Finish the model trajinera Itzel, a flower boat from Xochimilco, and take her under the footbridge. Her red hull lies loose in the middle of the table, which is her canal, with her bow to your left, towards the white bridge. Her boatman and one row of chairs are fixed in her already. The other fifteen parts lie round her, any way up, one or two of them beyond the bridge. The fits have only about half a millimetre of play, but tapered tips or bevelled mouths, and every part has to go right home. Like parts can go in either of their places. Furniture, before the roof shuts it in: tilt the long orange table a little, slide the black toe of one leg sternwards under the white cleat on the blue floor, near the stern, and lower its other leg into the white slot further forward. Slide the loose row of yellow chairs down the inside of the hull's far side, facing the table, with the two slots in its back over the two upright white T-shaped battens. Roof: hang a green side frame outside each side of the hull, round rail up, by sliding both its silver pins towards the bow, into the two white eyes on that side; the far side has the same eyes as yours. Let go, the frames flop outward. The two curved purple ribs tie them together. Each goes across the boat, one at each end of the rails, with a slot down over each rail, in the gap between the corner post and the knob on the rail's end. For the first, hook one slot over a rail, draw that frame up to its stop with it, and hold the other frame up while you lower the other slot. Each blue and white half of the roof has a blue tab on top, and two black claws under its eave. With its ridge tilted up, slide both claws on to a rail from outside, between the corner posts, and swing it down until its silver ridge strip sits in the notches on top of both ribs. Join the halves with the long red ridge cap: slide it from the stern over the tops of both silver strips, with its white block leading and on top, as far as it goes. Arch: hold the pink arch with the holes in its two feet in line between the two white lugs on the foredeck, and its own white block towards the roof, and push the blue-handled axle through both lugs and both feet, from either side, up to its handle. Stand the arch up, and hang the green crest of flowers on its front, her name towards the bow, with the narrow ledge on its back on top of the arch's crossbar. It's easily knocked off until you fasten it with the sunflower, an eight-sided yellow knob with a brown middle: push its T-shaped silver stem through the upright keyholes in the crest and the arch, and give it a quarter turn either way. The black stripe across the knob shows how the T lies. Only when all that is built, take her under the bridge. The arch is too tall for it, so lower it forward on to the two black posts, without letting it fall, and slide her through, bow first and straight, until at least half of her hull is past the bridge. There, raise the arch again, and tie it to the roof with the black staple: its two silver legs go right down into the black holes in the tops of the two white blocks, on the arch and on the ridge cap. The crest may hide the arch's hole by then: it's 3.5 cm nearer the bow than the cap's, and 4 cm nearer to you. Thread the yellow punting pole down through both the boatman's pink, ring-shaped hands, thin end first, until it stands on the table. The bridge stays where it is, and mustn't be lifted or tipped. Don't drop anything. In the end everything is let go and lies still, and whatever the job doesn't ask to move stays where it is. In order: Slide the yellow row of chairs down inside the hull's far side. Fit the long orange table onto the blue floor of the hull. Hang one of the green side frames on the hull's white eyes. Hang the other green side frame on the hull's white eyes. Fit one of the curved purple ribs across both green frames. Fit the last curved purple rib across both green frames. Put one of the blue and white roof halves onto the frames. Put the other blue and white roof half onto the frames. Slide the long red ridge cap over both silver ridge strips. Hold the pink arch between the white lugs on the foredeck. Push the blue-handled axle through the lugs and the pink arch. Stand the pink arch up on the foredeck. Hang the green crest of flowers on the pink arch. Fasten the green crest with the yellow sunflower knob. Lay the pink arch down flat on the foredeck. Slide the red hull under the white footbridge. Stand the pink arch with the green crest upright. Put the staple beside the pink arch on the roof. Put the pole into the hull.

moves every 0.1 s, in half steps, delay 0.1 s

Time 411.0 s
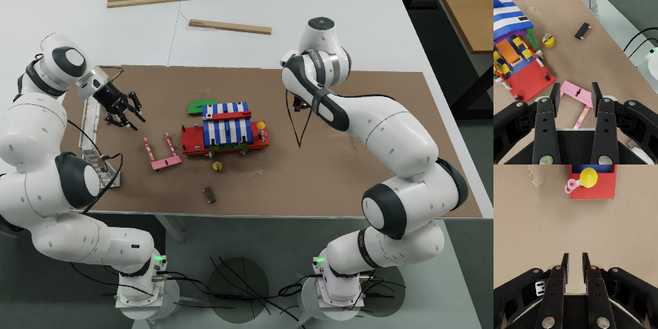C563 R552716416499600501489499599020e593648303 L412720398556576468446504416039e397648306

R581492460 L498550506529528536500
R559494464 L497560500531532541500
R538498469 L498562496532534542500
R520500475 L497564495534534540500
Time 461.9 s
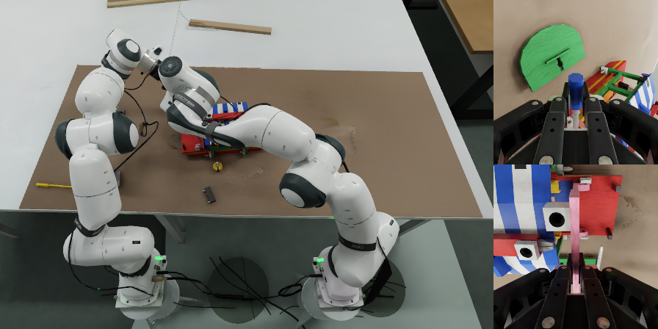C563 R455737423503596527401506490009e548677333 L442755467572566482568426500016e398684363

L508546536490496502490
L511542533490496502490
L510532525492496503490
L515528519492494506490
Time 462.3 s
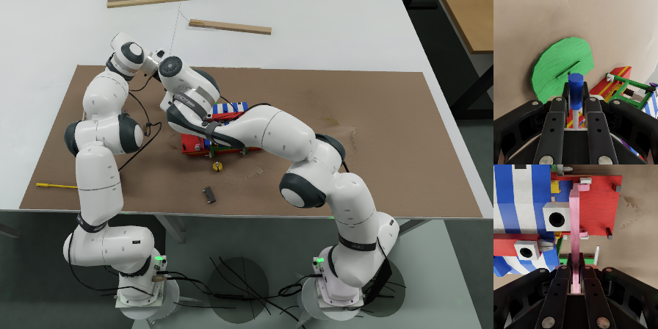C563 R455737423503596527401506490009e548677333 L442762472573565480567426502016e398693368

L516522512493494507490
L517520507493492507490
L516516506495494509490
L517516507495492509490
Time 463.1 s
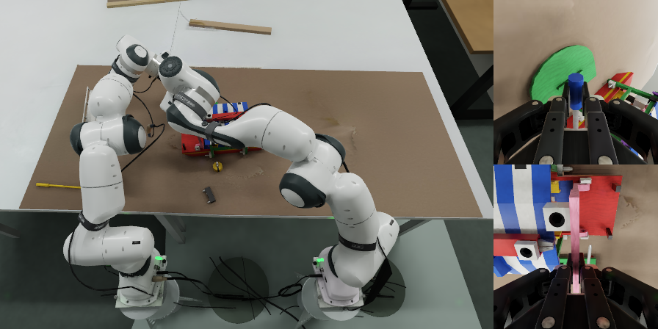C563 R455737423503596527401506490009e548677333 L446766473573565480567426504016e399697370

L510518504496492510490
L504514501496492510490
L503514500496494510490
L503512500498494509490
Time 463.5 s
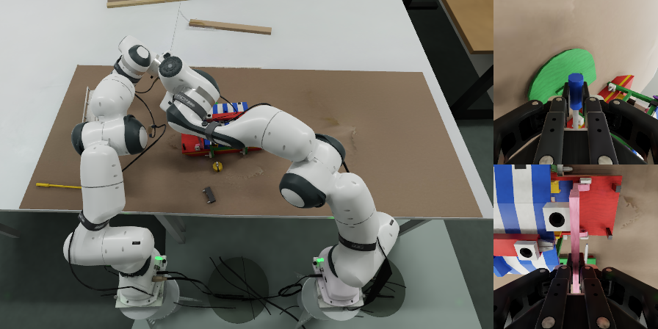C563 R455737423503596527401506490009e548677333 L447767474573566480568426505016e399698370

L503512500498494509490
L503512497498496509490
L500506494496498507490
L495502493498498506490
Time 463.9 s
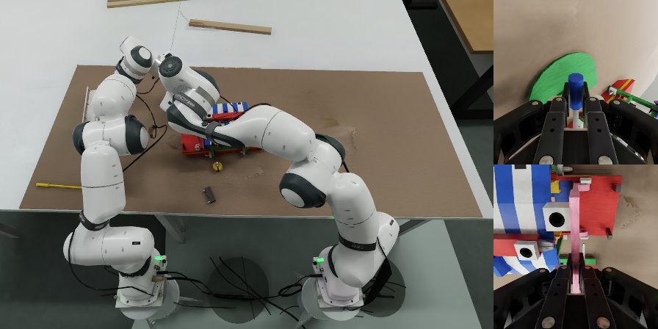C563 R455737423503596527401506490009e548677333 L448769474572566481569428507016e400698370

L493498496
L493496496
L496496496
hold
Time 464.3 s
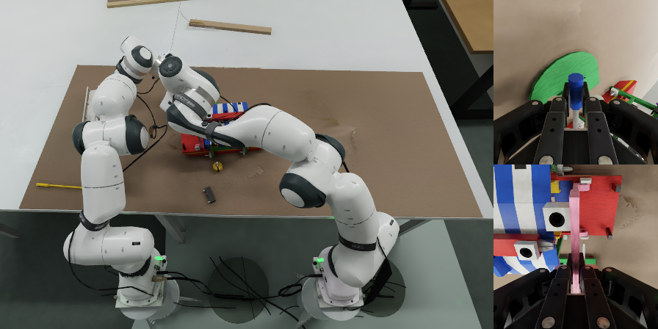C563 R455737423503596527401506490009e548677333 L447769474571568482570429508016e400697370

hold
hold
hold
hold
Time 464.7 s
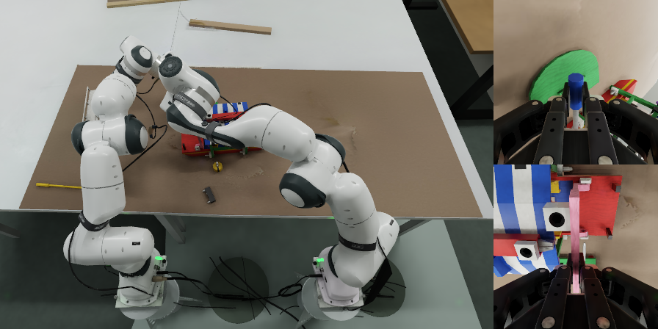C563 R455737423503596527401506490009e548677333 L447769473571568481570429509016e400696369

hold
hold
R497500500
R496498499
R496500499
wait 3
L501500496
L502500491503500500490
L501500490
L503500484
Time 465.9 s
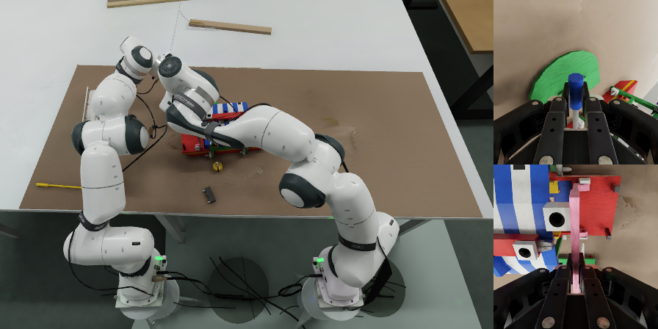C563 R454737423503596527401506490009e548677333 L447769474571568482570429509016e401695369

L503498479
L503496481
L502496486
L502494489
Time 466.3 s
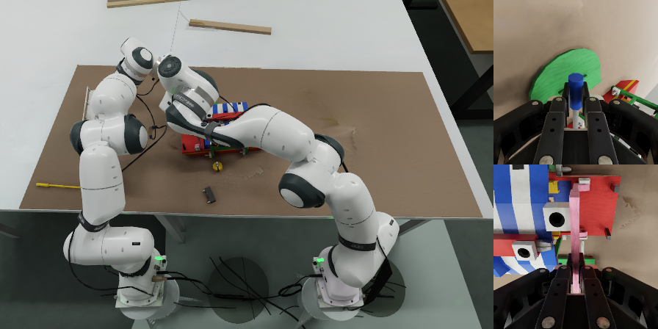C563 R454737423503596527401506490009e548677333 L447769472571569482571430509016e401693368

L502496491
L501496493
L501498493
L502498494
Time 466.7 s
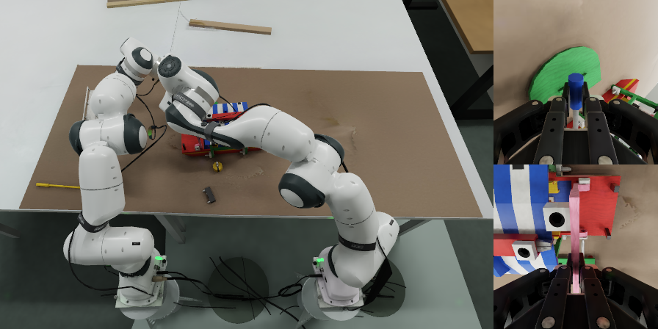C563 R454737423503596527401506490009e548677333 L447769472571569482571430508016e401692368

L501496496
L501496499
hold
hold
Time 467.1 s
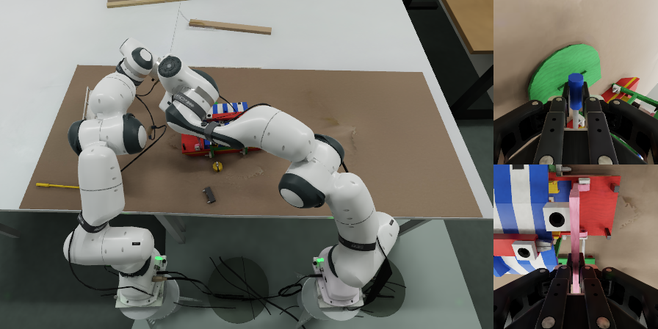C563 R454737423503596527401506490009e548677333 L447769471570569482571430508016e401691367

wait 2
L503500500
L503500497
L502500494501502499490
L504500493
L504498490
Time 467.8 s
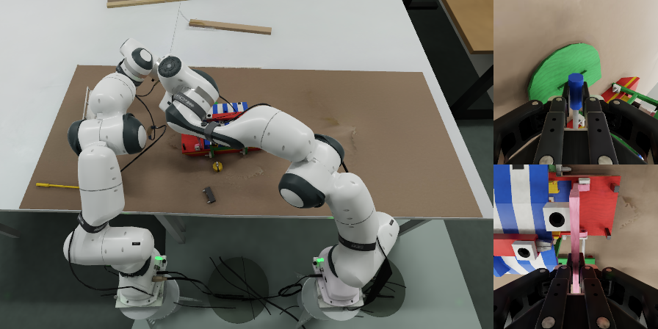C563 R454737423503596527401506490009e548677333 L447769470571568482570429507016e401691367

L504498490
L503496487
L505498483
L506498478
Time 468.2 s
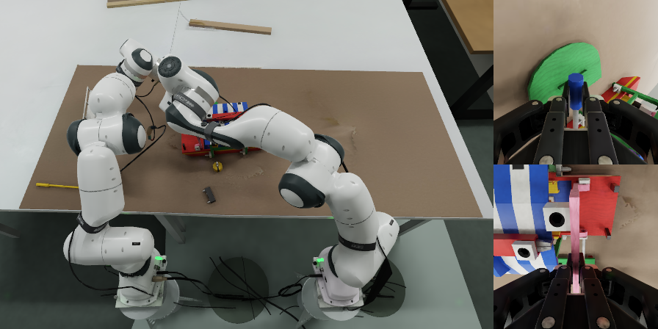C563 R454737423503596527401506490009e548677333 L447769470571569483570429507016e401690367

L507500474
L510500471
L511502467
L511502464496504499490
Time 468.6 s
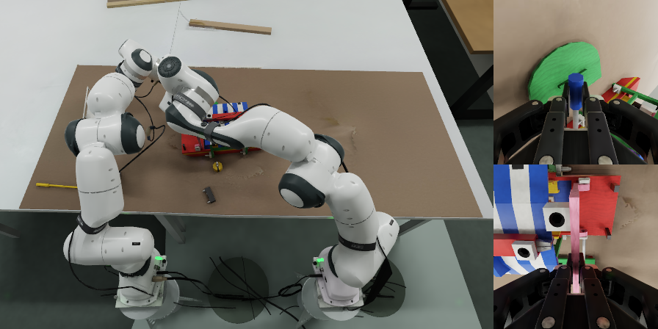C563 R454737423504596526401507490009e548677333 L447768470571569484570429506016e401688365

L512502462496504499490
L511502464496506499490
L511502467494506498490
R500498503 L512504468494506498490
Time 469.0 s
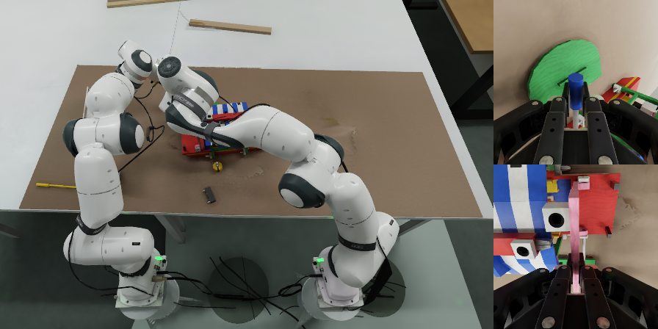C563 R454737422504596526401507490009e548677333 L447768469571569486571429506016e401686364

R500498503 L512504468493506499490
R500498503 L512504468493506499490
L512504468493506499490
L512504468493506499490
L512504468493506499490
L512504468493506499490
L512504468491506498490
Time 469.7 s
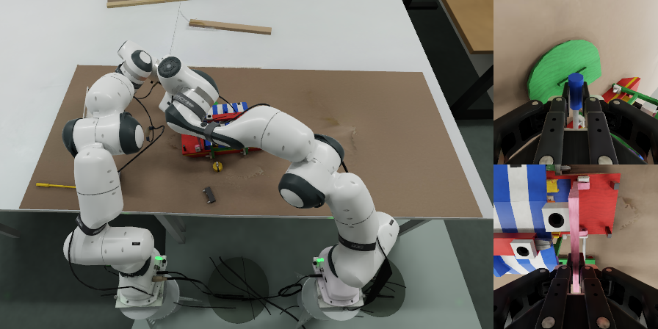C563 R454737422504596526401507490009e548677333 L447768469571569486571429506016e401685364

L512504468491506498490
L512504468491506498490
L512504468491506498490
L511504475491506498490
L507504483493506499490
L506504490493506499490
L504504498493506499490
L503504505493504499490
L499504513493504499490
L498504520493504499490
L496504523493502499490
L493504523493502499490
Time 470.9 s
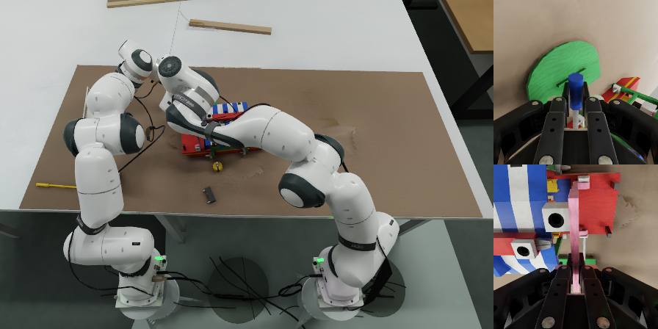C563 R454737423504596527401506490009e548677333 L447768470571569485570429505016e401687365

L492506515493500499490
L495504506493500499490
L497504497492500501490
L499502492493500502490
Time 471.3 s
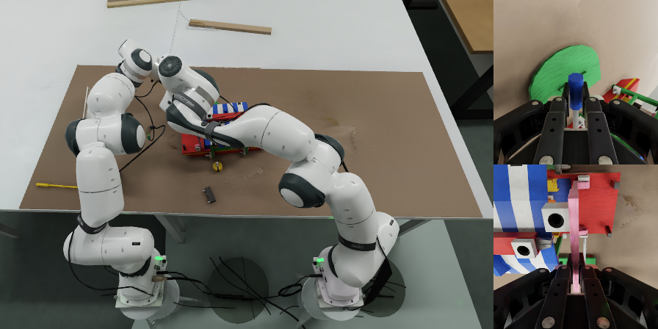C563 R454737423503596527401506490009e548677334 L447769471571569485570429505016e401688366

L499502492494500500490
L499502492494500500490
L498500493494500500490
L500498494
L498498496
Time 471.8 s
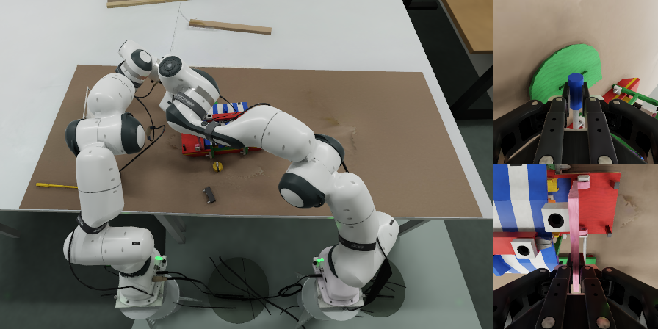C563 R454736423503596527401506490009e548677333 L447769470571569485570429506016e401688366

L498498496
L498498496
R500502497 L497498497
R500506497
R501506499
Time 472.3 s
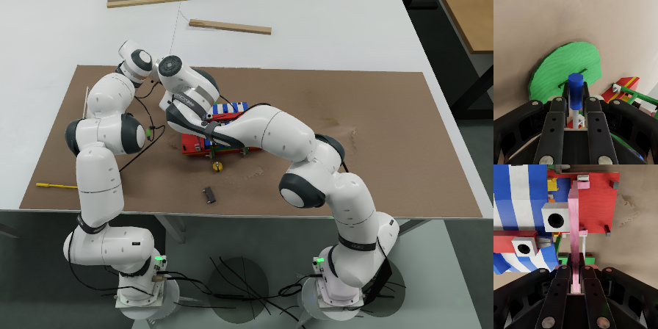C563 R454736423503596527401506490009e548677333 L447769470571568484570429507016e401688366

R501506499
R501506499
R501506499
R501506499
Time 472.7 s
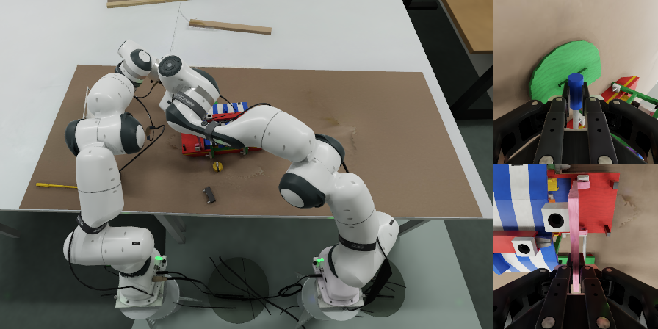C563 R454736423503596527401506490009e548677333 L447769470571568484570429508016e401688366

R501506499
R501506499
R501506499
R501506499
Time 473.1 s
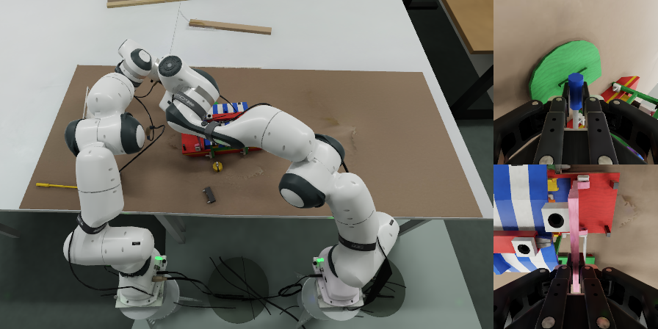C563 R454736423503596527401506490009e548677333 L447768469571569483570429507016e401688366

R501504499
hold
hold
hold
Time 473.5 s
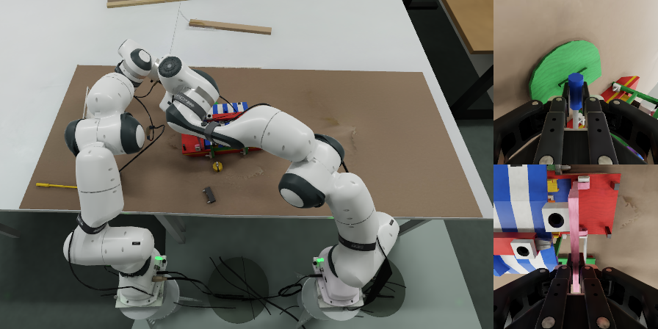C563 R454737423503596527401506490009e548677333 L447769470571568483570429507016e400689366

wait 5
L503498497
L504500496
L504500493500502500490
L504500490
L505500486
L505500483
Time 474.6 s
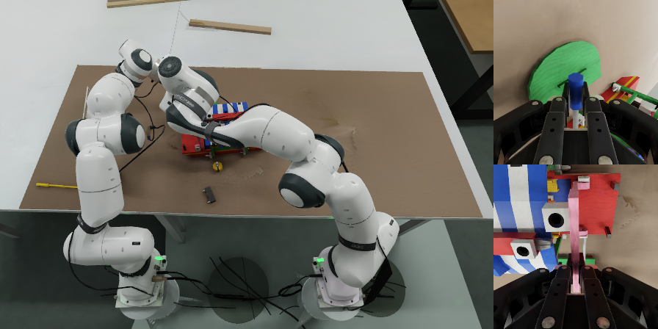C563 R454737423503596527401506490009e548677333 L447769470571568483570429507016e401689366

L503500479
L503500476
L502500470
L502500467
L503500463
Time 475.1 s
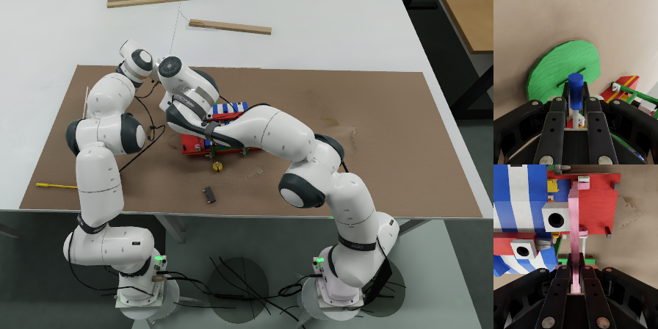C563 R454737423503596527401506490009e548677333 L448769469571568483570429507016e401689366

L503500460
L502500464
L498498472
L497498479
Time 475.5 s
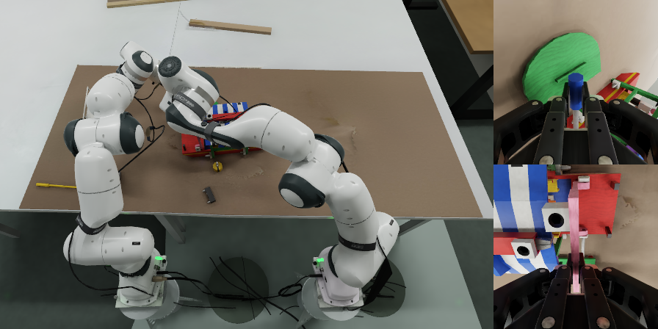C563 R454737423504596527401507490009e548677333 L448769466571568481570429508016e401687365

L497496482
L498496485
L498498485
L499504483
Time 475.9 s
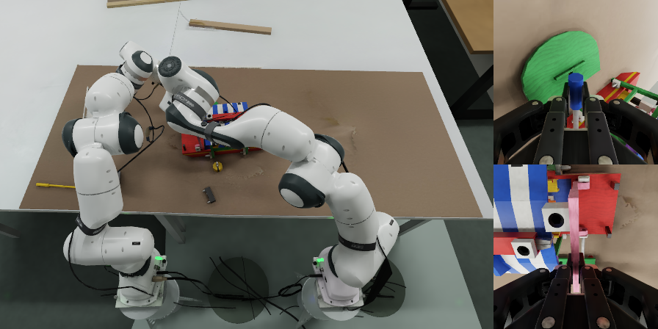C563 R454737423504596527401507490009e548677333 L448768466571568483570429506016e401685364

L499508483
L501512487
L500510494
L499508501
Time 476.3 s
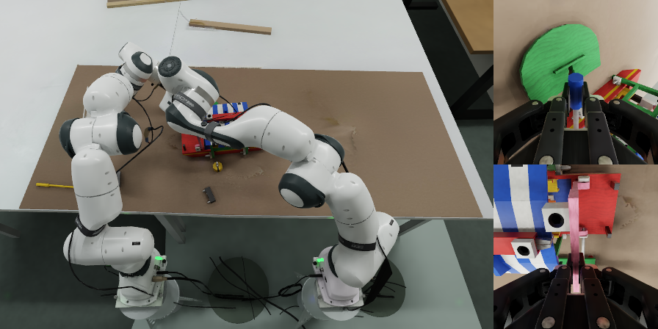C563 R454737423504596527401507490009e548677333 L448768464571569483570429506016e401682362

L499506504
L499506504
L499506504
L502506504
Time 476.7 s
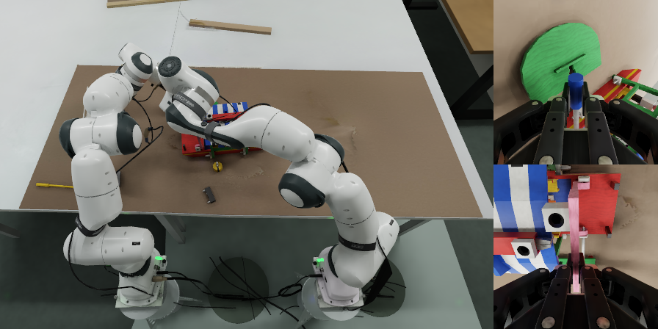C563 R454737423504596527401507490009e548677333 L448768463571568483570429507016e401682362

L502504504
L502504504
L502504504
L502504504
L502504504
L502504504
L500504503
L499504504
L499502504
L499502504
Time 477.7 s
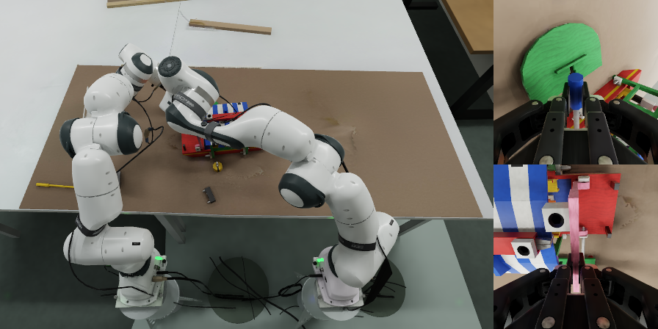C563 R454736423504596527401507490009e548677333 L448769463571568483570429507016e401682362

L499500504
L499498504
L497498503
L497498503
hold
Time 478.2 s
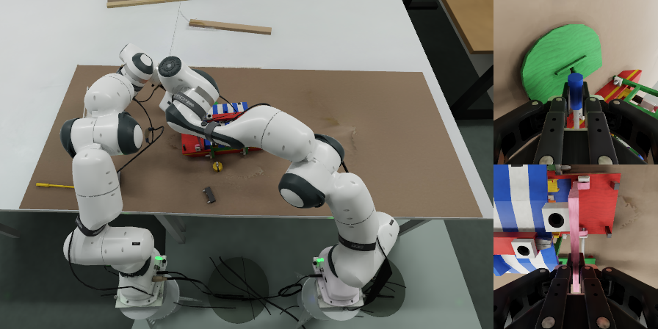C563 R454736423504596527401507490009e548677333 L448769464571568483570429507016e401683362

hold
hold
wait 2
L496498507506494502490
L494498513511488502490
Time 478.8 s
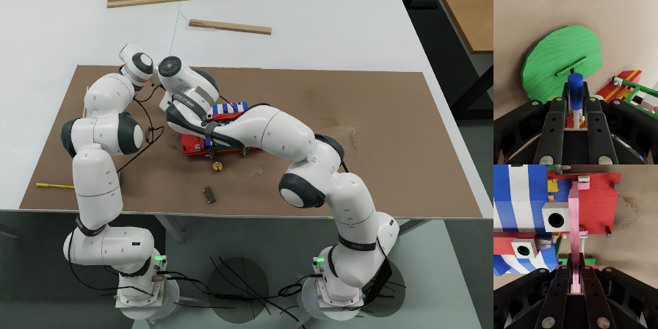C563 R454736423504596527401506490009e548677333 L448769464571568483570429506016e401683362

L494496519517482502490
L495494514520480502490
L498492506521478503490
L501490499520478502490
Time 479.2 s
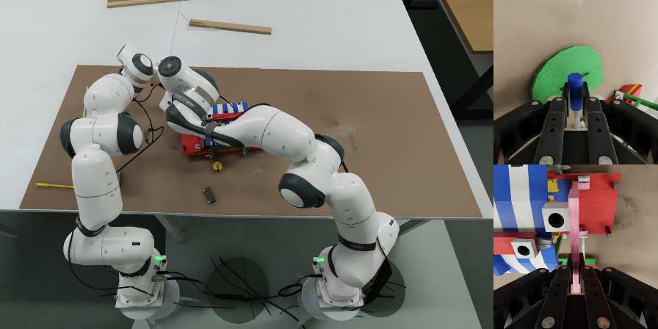C563 R454736423504596527401506490009e548677333 L446770471571571495571430505016e401681361

L507482493520476499490
L506478490520476499490
L506478487518476497490
L506478487517476499490
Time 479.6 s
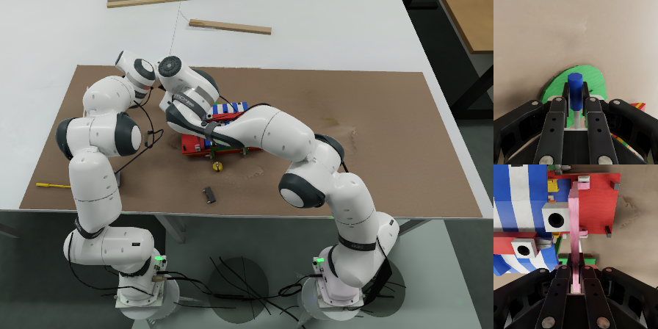C563 R454736423504596527401506490009e548677333 L445771475569571511571430504016e403677358

L509478487517476499490
L509480487517478499490
L512480481513484498490
L514482469508488497490
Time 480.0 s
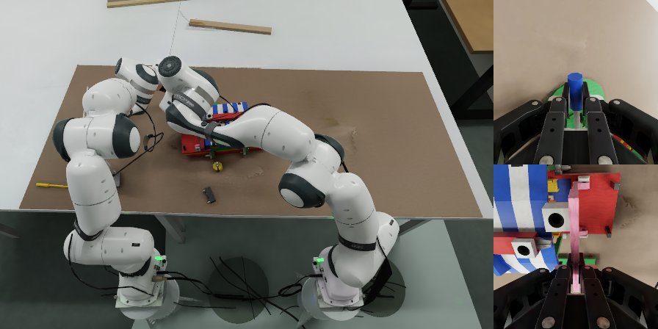C563 R454736423504596527401506490009e548677333 L444770478566570526572431504016e404673354

L513482464504490496490
L515482459501492496490
L516484455498496496490
L517484459
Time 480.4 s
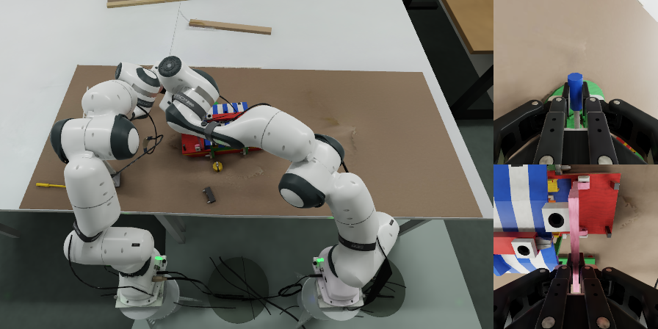C563 R454736423504596527401506490009e548677333 L444770477565569530572430504016e404671352

L516484464
L517482469
L517482472
L515482474498496496490
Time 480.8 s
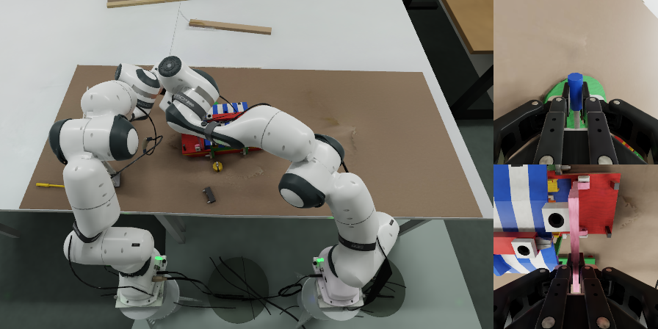C563 R454736423504596527401506490009e548677333 L444770476565570530572431504016e404670351

L517482475498496496490
L513486477
L507490483
L502496489
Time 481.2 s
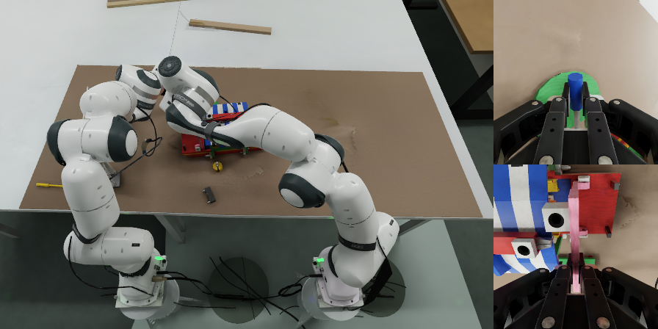C563 R454736423504596527401506490009e548677333 L446768473566569530571430505016e404668349

L498500496
L497502500
L498504506
L499502507
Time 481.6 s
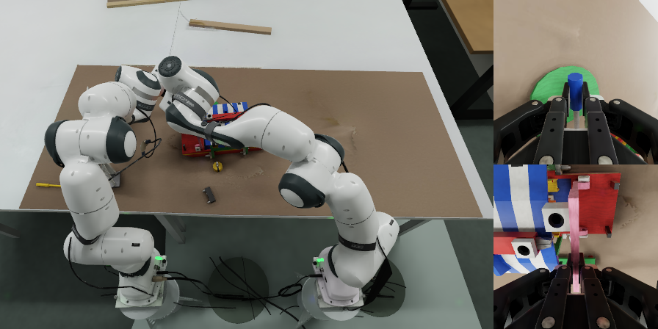C563 R454736423504596527401506490009e548677333 L446767472566569531571430506016e404667348

L500502506
L502502507
L502502507
L502502507
L500502506
L500502506
L502502504
L501502501
L503502497
L502502494
L502502491
L501502490
L502502486
L502502483
L501502477
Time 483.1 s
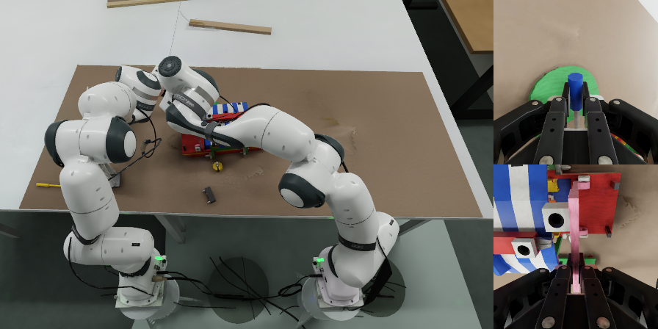C563 R454736423503596527401506490009e548677333 L446767472566568530570429506016e404667348

L501502474
L498500472
L498498469
L498494466
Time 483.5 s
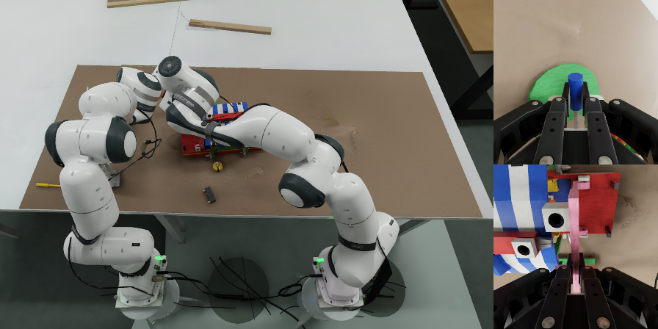C563 R454736423503596527401506490009e548677333 L447769471566568530570429507016e404667348

L499492465
L499490467
L498490472
L498490472
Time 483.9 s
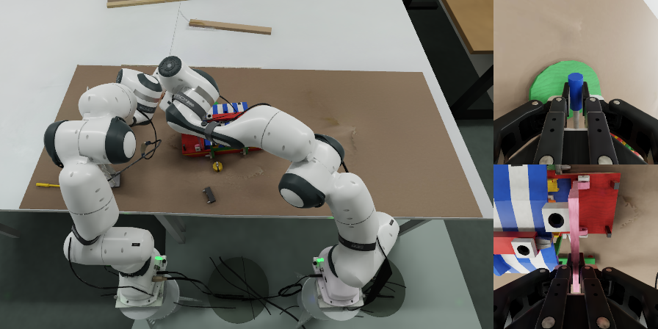C563 R454736423503596527401506490009e548677333 L447769470566569531570429508016e404666347

L498490475
L499492477
L499492483
L499496492
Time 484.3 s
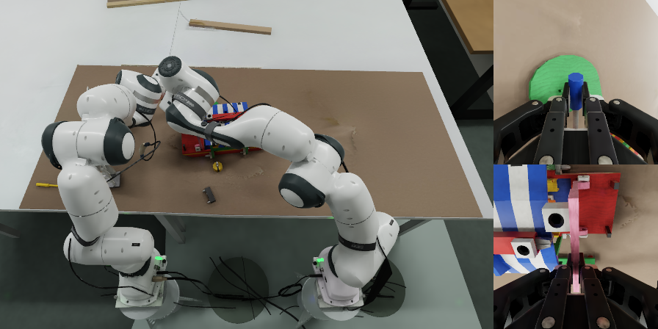C563 R454736423503596527401506490009e548677333 L447768467566569530571429506016e404664345

hold
hold
hold
hold
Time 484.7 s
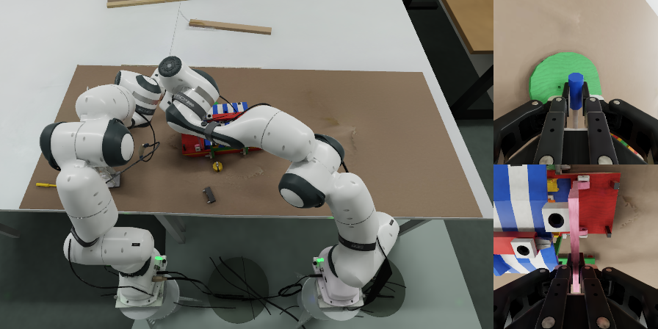C563 R454736423503596527401506490009e548677333 L446768466566569531571430506016e404663344

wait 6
L505502488
L506502476
L508502464
L511500451
L513502440
L517502430
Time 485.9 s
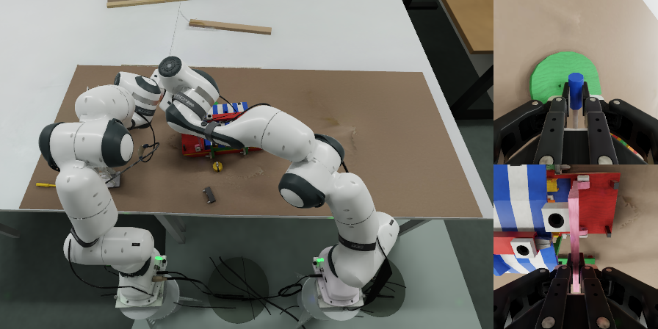C563 R454737423503596527401506490009e548677333 L446767465566568532570429506016e404663343

L521506422
L525510415496506502490
L528514420494508500490
L530518417494508500490
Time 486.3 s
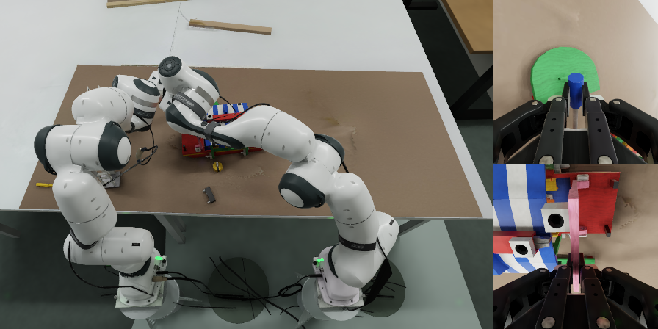C563 R454737423503596526401506490009e548677333 L445765462565568535570429506016e404660339

L528518423494508500490
L529522425494508500490
L532526427492510501490
L535528427492510501490
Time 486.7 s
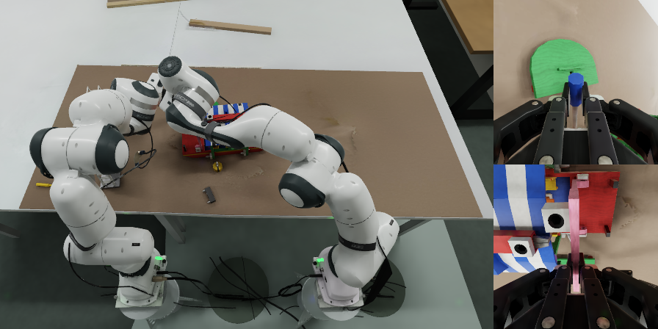C563 R454737423503596526401506490009e548677333 L444764459565567536570429506016e404658336

L538530427492510501490
L541532424492510501490
L542534422492512501490
L541536427492512501490
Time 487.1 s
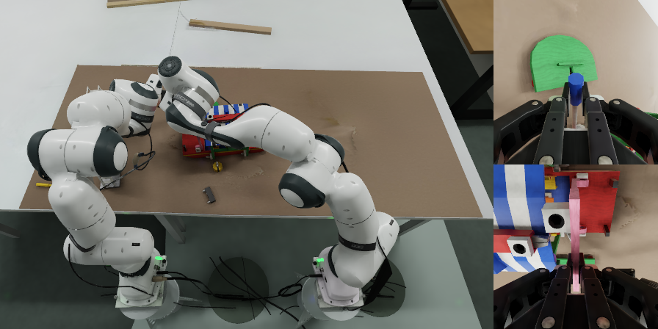C563 R454737423503596526401506490009e548677333 L444763457565567537570429507016e404657334

L540536431492512501490
L540538437492512501490
L540538439492512501490
L540538439490512502490
